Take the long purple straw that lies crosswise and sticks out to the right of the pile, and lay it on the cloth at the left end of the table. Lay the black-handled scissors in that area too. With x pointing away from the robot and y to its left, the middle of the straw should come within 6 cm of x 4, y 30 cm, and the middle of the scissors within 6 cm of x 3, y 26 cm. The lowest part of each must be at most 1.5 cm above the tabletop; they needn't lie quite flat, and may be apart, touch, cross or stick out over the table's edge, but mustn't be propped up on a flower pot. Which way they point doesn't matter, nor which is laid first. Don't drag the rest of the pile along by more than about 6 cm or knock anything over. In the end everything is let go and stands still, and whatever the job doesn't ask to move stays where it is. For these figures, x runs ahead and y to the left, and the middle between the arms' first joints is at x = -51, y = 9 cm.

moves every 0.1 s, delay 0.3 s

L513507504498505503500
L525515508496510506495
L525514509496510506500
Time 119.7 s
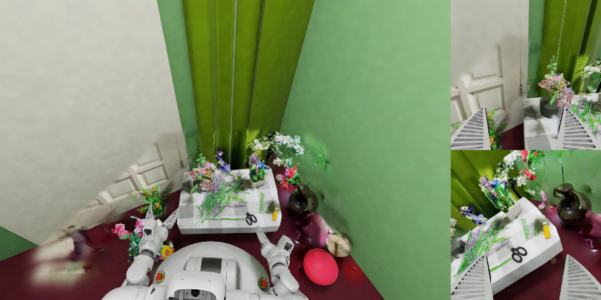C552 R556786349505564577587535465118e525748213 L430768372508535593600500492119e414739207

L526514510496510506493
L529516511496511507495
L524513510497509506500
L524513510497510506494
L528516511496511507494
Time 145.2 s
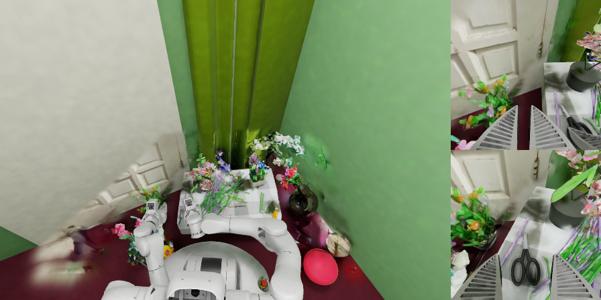C552 R452819395479577561593497536083e552737319 L417801392498567574600501502017e440763255

Re499505495
Re499505495
Re499505495
Re499505495
Re499505495
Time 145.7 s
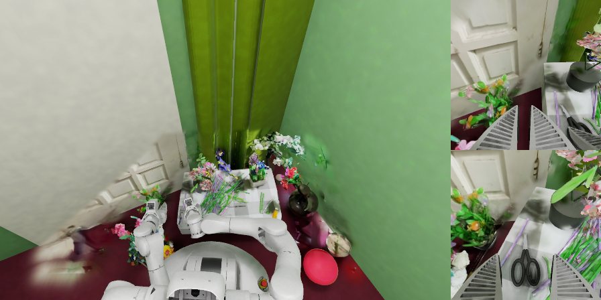C552 R452819395479576561593497536083e552737319 L417801392498567574600501502017e440763255

Re499505495
Re499505495
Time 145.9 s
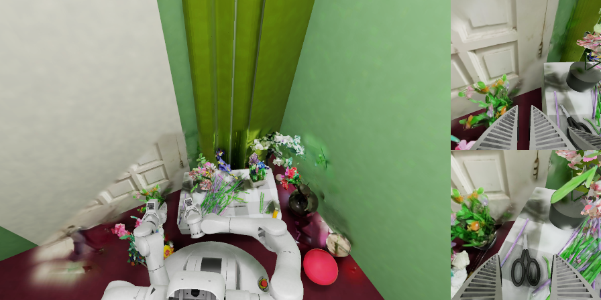C552 R452819395479576561593497536083e552737319 L417801392498567574600501502017e440763255

done
